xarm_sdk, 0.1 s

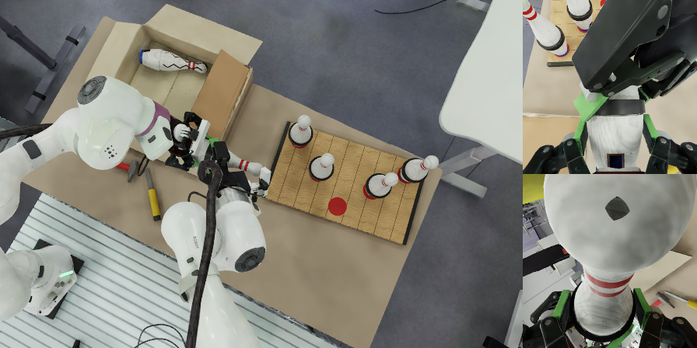R 520 39 222, 56 61 -55, -64 -10 -76, 72. L 512 57 220, 7 -54 -84, -99 -12 0, 65. Camera 372 -188 1262, 15 9 -99, 44 -90 -1
right.set_servo_cartesian([520.0, 39.3, 222.3, -126.0, 19.5, -56.2])
right.set_gripper_position(738)
left.set_servo_cartesian([511.9, 57.3, 219.5, 179.8, -33.2, -82.7])
left.set_gripper_position(668)

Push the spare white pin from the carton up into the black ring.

right.set_servo_cartesian([518.0, 43.2, 223.4, -125.9, 19.7, -55.8])
right.set_gripper_position(325)
left.set_servo_cartesian([510.6, 60.0, 219.5, 179.8, -33.5, -82.8])
left.set_gripper_position(252)
